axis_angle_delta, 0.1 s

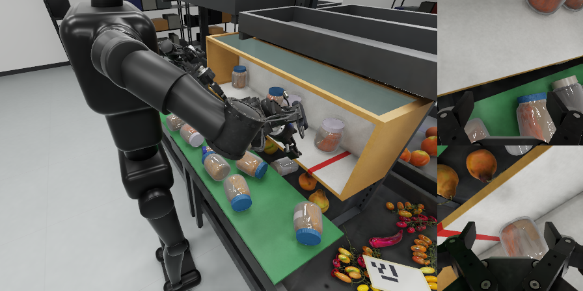R 499 -254 263, 71 5 -70, 35 84 42, 86. L 415 179 258, 51 -39 -77, -25 -92 30, 86. Camera -9 -719 769, 31 71 -63, 91 -41 -1

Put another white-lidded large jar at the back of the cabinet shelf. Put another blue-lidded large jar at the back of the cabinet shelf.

right position: -3.3 0.8 -2.2; rotation: 0.52 0.75 -0.41 15.0; gripper: 8.7
left position: -5.0 4.5 -2.5; rotation: 0.16 0.96 0.25 12.2; gripper: 8.7
